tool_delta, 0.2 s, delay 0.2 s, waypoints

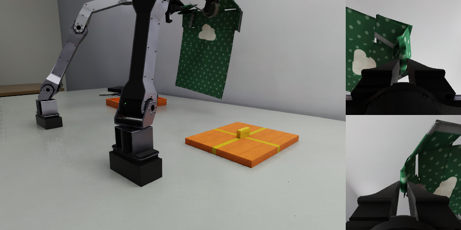R 191 -246 980, 57 7 82, -23 97 8, 12. L 43 -236 1134, 81 8 58, -7 -97 23, 12. Camera 260, 0 23 97, 100 0 0

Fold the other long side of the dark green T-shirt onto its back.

R527598484481501501488 L517409479519499498488
